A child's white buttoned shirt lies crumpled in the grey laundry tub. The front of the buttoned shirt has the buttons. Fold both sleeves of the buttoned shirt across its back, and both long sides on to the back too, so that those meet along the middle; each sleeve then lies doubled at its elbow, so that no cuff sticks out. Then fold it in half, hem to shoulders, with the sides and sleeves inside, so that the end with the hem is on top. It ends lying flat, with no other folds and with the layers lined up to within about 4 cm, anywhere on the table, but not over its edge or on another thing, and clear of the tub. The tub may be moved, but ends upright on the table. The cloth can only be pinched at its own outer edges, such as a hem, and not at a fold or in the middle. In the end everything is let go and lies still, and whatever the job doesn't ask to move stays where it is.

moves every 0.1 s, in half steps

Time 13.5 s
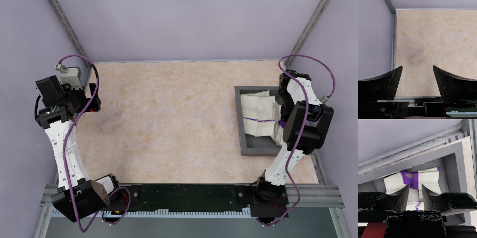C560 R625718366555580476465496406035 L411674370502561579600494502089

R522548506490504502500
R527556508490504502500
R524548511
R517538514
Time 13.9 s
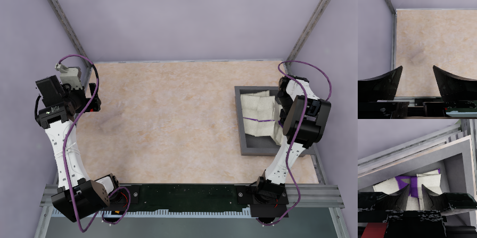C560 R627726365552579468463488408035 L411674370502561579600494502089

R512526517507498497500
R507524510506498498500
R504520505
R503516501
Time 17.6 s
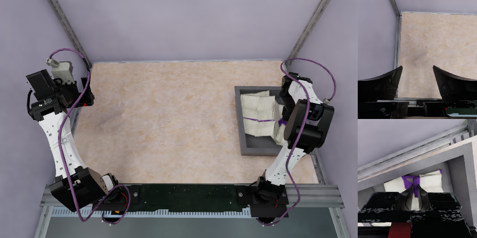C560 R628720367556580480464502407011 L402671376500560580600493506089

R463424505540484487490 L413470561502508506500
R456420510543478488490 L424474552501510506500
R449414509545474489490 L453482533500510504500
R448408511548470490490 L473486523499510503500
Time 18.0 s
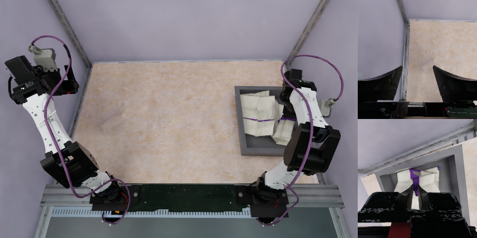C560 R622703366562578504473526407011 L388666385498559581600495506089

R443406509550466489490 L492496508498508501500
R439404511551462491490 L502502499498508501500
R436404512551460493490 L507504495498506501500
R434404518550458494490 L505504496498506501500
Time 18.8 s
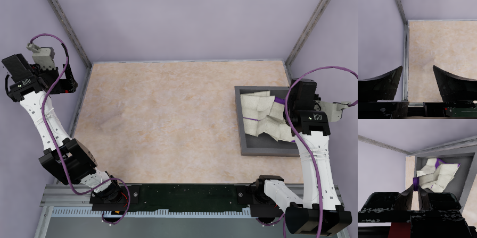C560 R605667362558555561508570429011 L388666385501559581600495503089

R371422569514426503490 L502502499
R358412574510420502490
R347416574505416502490
R341428570498412501490
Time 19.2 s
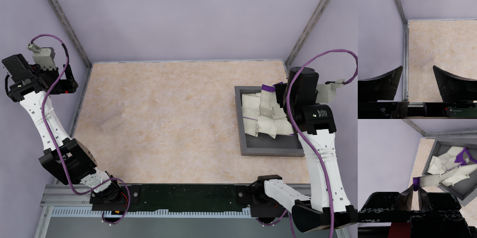C560 R588652370534550580530575441011 L388666385501559580600495502089

R350442562494418501490
R359452556494424501490
R384470543494438501490
R404474530497448503490
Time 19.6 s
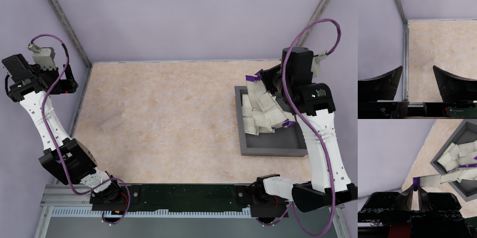C560 R572645377510553584548572449011 L388666385501559580600495502089

R433486520500464504490
R448494520500474504490
R456500519502480504490
R461498521502482504490
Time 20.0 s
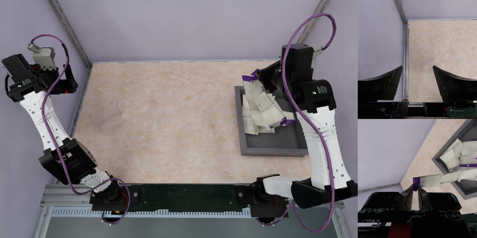C560 R569644376504555584551571451011 L388666385501559580600495502089

R463496525504484505490
R465494524504486505490
R469494524504488505490
R480488519506492504490
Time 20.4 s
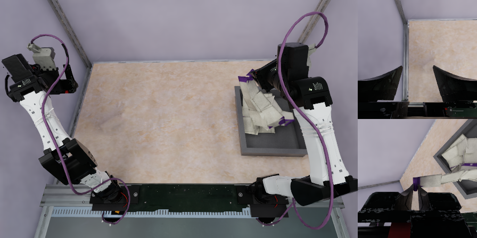C560 R565645378499556583553570453011 L388666385501559580600495502089

R490482513508496503490
R496484506508498503490
R501490502
R502496499
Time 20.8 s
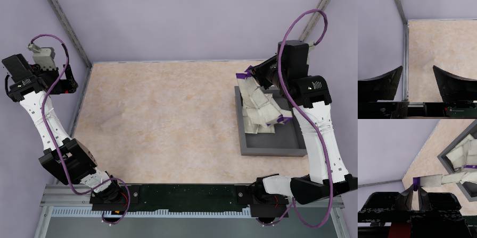C560 R564643380496553584553573457011 L388666385501559580600495502089

R504500498
R505502496
R505504496
R505504496
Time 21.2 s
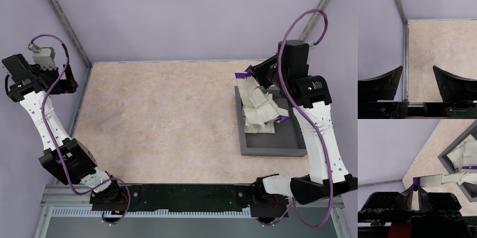C560 R564643380496553585553573457011 L388666385501560580600495502089

R505504496
R506506498
R504508498
R503510501
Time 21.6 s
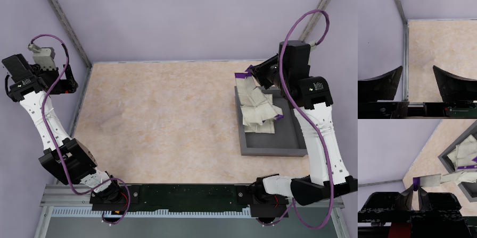C560 R564642379496552585553573458011 L388666385501560580600495502089

R500510500
R500510500
R500508500
R500504500
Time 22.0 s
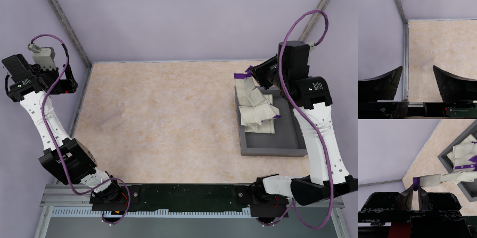C560 R564643379496553585553573457011 L388666385501560580600495502089

R503502501
hold
hold
hold
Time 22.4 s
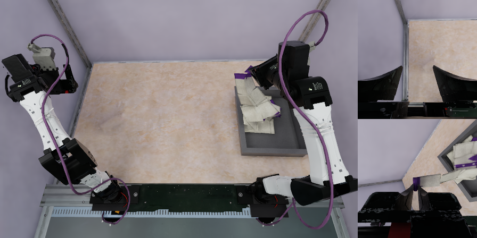C560 R564643379496553585553573457011 L388666385501560580600495502089

hold
hold
hold
hold
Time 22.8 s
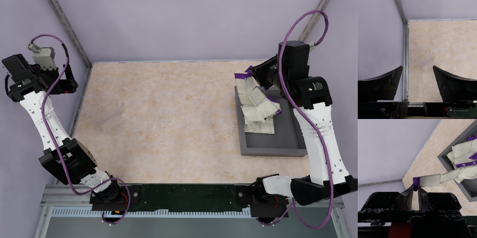C560 R564643379496553585553573457011 L388666385501560580600495502089

hold
hold
hold
hold
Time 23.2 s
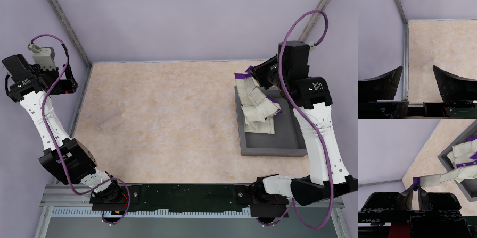C560 R564643379496553585553573457011 L388666385501560580600495502089

hold
hold
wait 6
R471500508500490500490
R442502516500480500490
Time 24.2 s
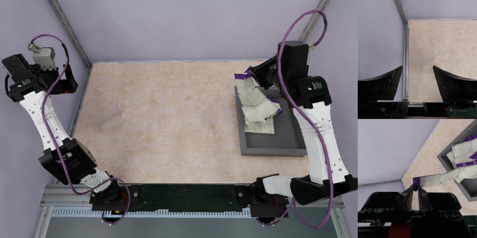C560 R563644380496554584554572456011 L388666385501560580600495502089

R400506530501464502490
R365502536503452503490
R344496543507442506490
R334490545509440507490
